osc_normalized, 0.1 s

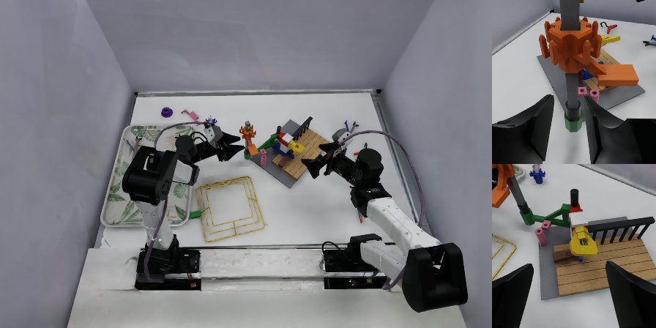R 308 -173 193, 75 64 -15, 65 -76 1, 82. L 380 75 153, 38 -92 8, -92 -38 -2, 34. Camera -173 54 959, 50 0 -87, -1 -100 0

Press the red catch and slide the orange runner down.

[0.001, -0.001, 0.002, 0.000, 0.000, 0.000, -1.00, 0.000, 0.000, 0.000, 0.000, 0.000, 0.000, 0.19]
